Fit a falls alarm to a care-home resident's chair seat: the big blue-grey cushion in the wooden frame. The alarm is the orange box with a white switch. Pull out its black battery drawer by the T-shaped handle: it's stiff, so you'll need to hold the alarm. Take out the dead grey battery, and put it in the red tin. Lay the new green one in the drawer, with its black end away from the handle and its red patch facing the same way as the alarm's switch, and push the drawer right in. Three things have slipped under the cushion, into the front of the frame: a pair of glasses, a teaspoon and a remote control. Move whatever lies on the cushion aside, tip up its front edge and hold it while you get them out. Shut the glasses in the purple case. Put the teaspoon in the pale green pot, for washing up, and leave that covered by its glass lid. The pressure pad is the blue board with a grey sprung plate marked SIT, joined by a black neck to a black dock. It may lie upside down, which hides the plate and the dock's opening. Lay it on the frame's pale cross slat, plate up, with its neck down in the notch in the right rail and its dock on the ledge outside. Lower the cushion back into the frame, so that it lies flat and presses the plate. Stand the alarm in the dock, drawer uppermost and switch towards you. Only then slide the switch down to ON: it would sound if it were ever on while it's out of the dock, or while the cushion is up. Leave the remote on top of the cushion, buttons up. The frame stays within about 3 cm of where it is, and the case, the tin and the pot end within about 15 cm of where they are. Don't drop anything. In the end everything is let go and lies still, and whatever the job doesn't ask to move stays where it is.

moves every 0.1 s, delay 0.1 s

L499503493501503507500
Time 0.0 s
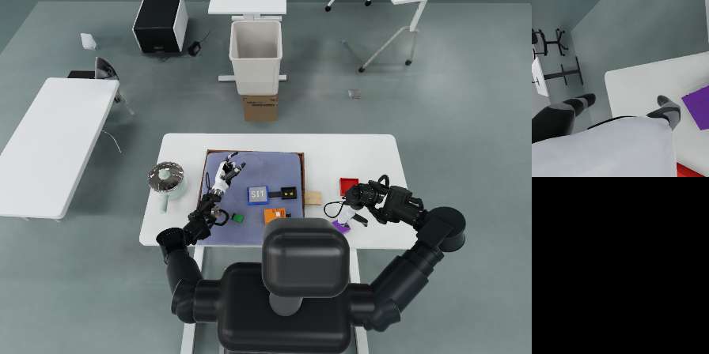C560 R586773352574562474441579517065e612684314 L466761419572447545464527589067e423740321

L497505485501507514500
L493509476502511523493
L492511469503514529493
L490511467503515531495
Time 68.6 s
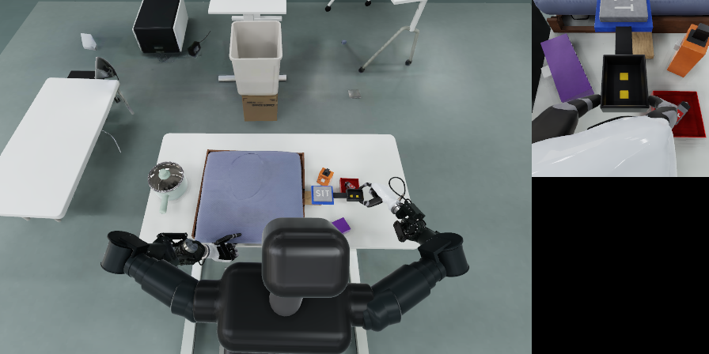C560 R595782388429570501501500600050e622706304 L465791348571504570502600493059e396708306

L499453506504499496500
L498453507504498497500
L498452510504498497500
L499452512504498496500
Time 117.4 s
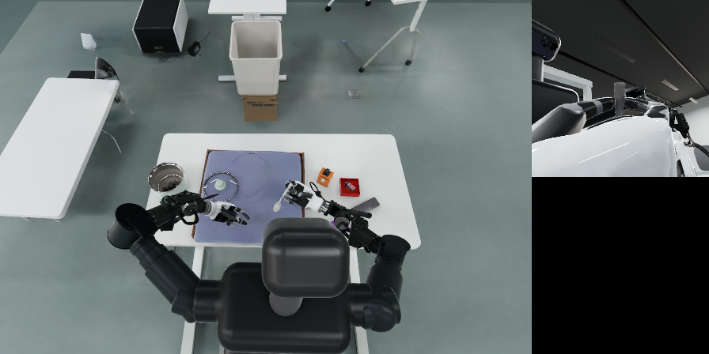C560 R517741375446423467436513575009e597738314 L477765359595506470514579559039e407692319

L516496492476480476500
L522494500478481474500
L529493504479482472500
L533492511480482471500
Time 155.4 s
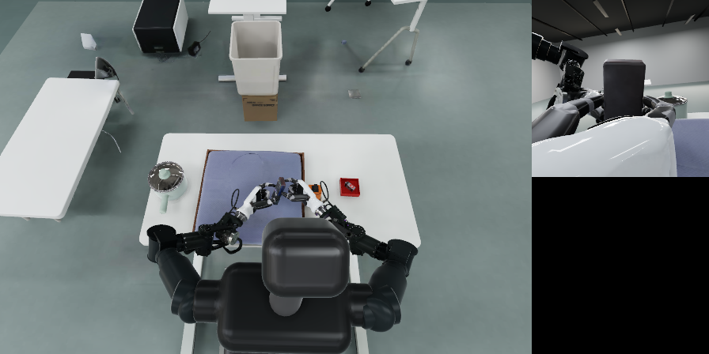C560 R512756384405473486483509598041e602738310 L504759381594470515490517598042e416733320

hold
R500500499500500500522
R500500500500500500522 L499501500
R500500500500500500517 L499501501
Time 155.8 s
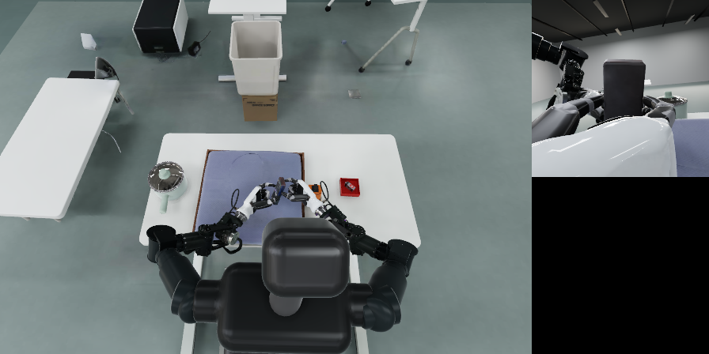C560 R512756383405473486483508598045e602738310 L504759381594470515490517598042e416733320

R500500501500500500505 L501500500e499509493
R509503502 Le499511491
R518505503
R526501505 L493504499503504507490
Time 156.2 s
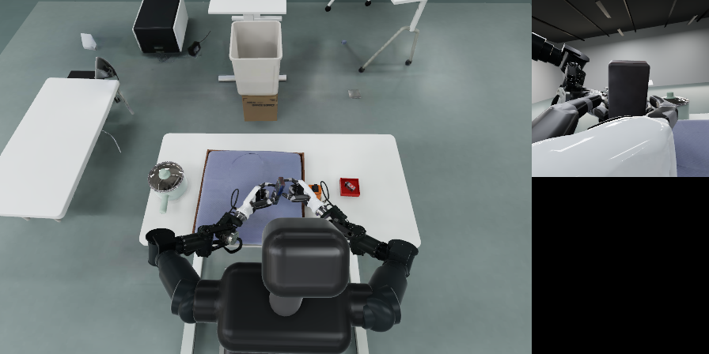C560 R514757383405472485482508598052e603738310 L503759381594470515489517598042e415734318

R528494505 L484507500505508515490
R518481504 L469513504508511526490
R507472502e513490495 L461516504510515533490
R502479501e507495496 L456518506511515536490
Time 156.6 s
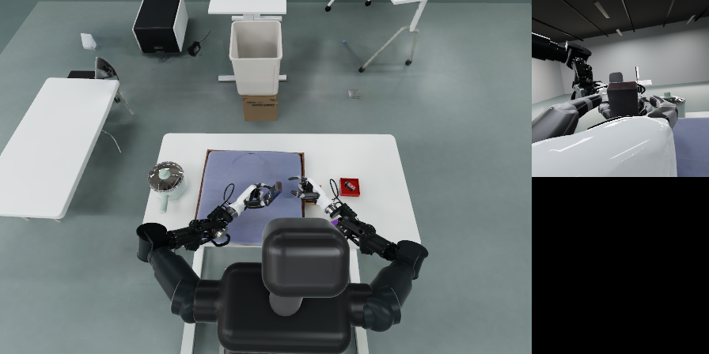C560 R521752385405472485482509598052e607735308 L496762380600496499501508600042e410724319

R501497499 L457518506511515536490
R501502500 L458518505511516536490
L458518505511516536490
L459518505511515536490
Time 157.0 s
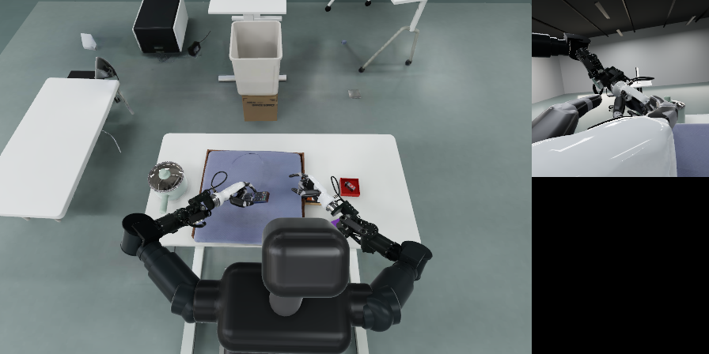C560 R522749385405473485482508598052e609734307 L479769381582553476528500596042e406707320

L459518505512515536490
L467518505510513529490
L474519505507509522490
L486522504504505512490
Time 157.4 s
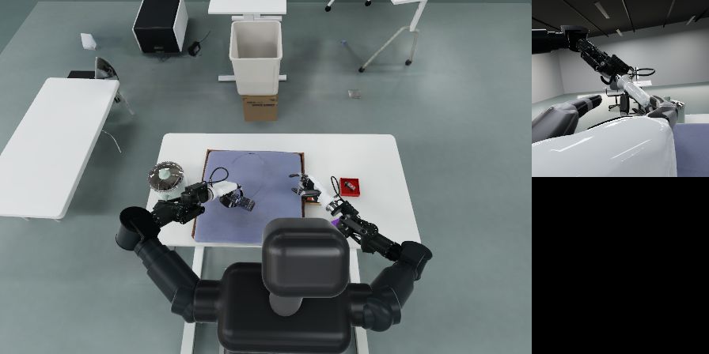C560 R522749385405473485483508598052e609734307 L467777381548583472546504589042e408701321

L495522503503502505490
L499515502502500503490
L499507502
L499502503
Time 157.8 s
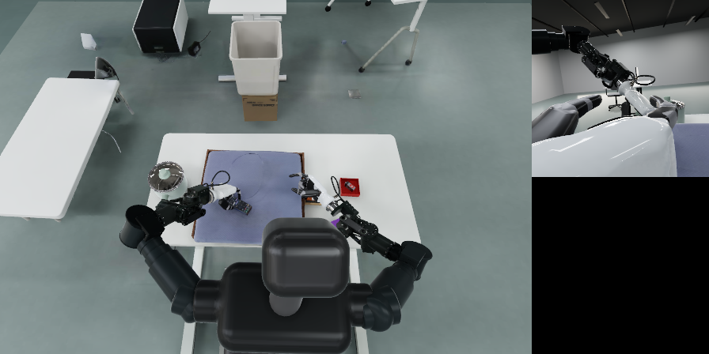C560 R522749385405473486483508598052e609734307 L467782381545585472547504588042e409702323

L499502503
L499502503
L499502503
L500501502
hold
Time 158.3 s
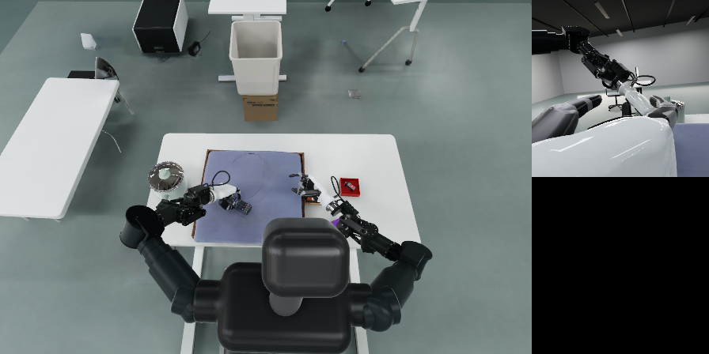C560 R522749385405473486483508598052e609734307 L466782382544586473547504588042e409703323

hold
hold
hold
L500500500500500500519
L500500500500500500519
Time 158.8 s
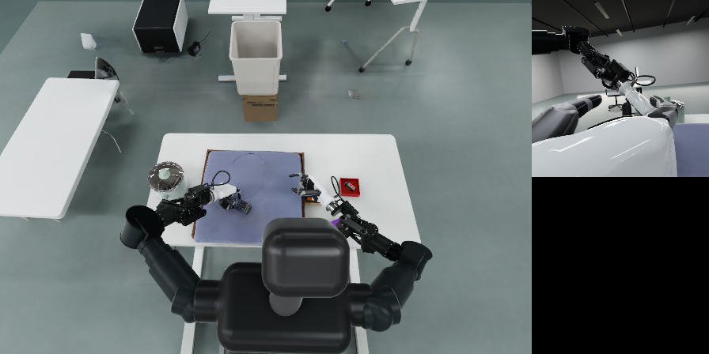C560 R522749385405473486483508598052e609734307 L466782382544586474547504588042e409703323

L500500500500500500514
L500500500500500500505
L498496501
L497492501
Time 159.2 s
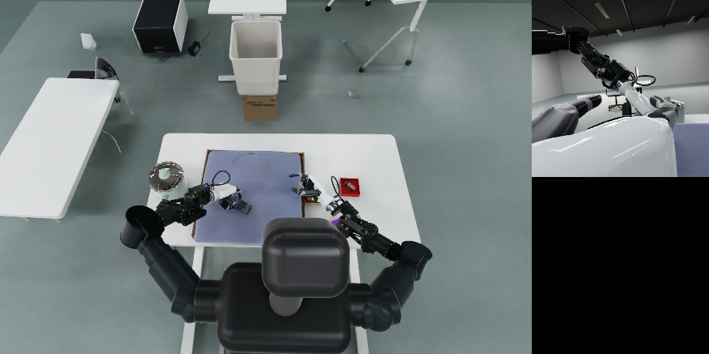C560 R522749385405473486483508598052e609734307 L466782382544586474547504588050e409702323

L494482503
L492474505
L481467500
L472464491
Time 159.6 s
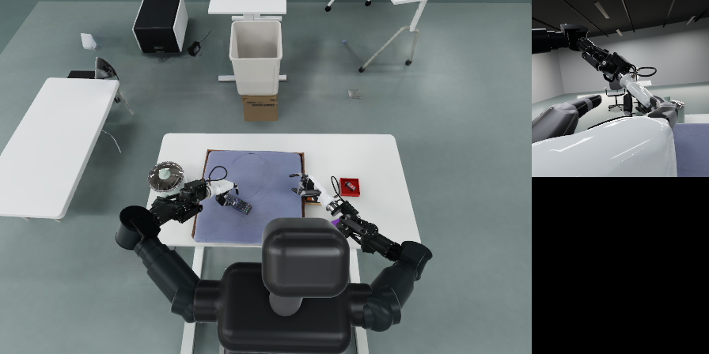C560 R522749385405473486483508598052e609734307 L462773383544586473547504588050e406698319

L472470490
L478477491
L489489494
L496497498
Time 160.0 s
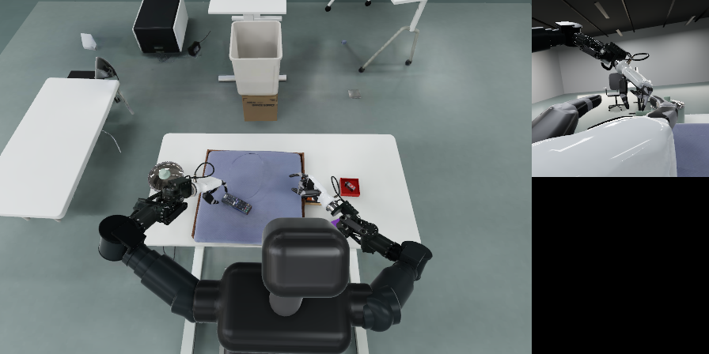C560 R522749385405473486483508598052e609734307 L454764379544586474547503588050e401693311

hold
hold
hold
hold
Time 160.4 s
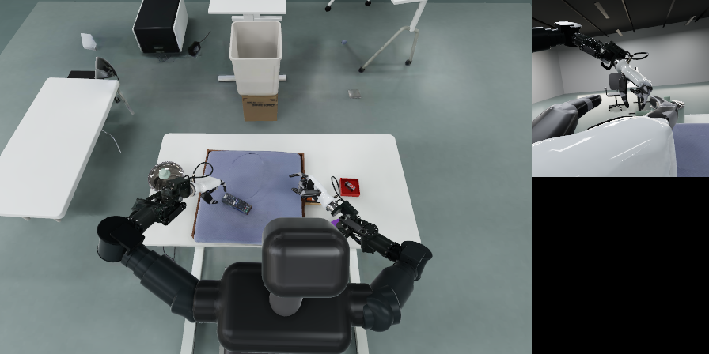C560 R522749385405473486483508598052e609734307 L453763379544586474546503588050e401692311

hold
hold
hold
hold
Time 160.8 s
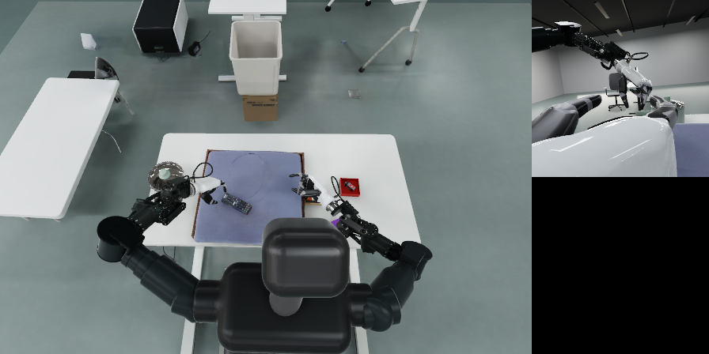C560 R522749385405473486483508598052e609734307 L453763379544586474547503588050e400692311

hold
hold
hold
hold
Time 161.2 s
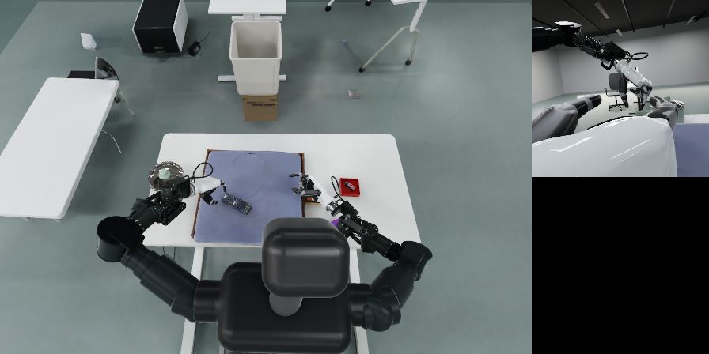C560 R522749385405473486483508598052e609734307 L453763379544586474547503588050e400692311

done
